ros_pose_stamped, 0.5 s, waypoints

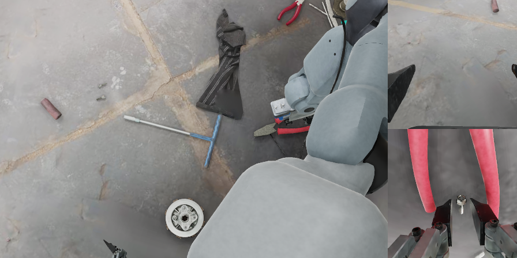R 53 -485 16, -18 -22 -96, 77 -64 0, 22. L 304 211 234, 81 -12 -58, -14 -99 1, 101. Camera 109 41 1453, 14 -19 -97, -81 -59 0
right_pose: {position: {x: 0.0533, y: -0.4849, z: 0.0161}, orientation: {x: 0.896, y: 0.421, z: -0.130, w: 0.059}}
right_gripper: {position: 0.0217}
left_pose: {position: {x: 0.3038, y: 0.2113, z: 0.2344}, orientation: {x: 0.886, y: -0.062, z: 0.458, w: 0.038}}
left_gripper: {position: 0.1014}

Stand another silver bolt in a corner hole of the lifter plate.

right_pose: {position: {x: 0.0556, y: -0.4862, z: 0.0136}, orientation: {x: 0.896, y: 0.421, z: -0.129, w: 0.061}}
right_gripper: {position: 0.0043}
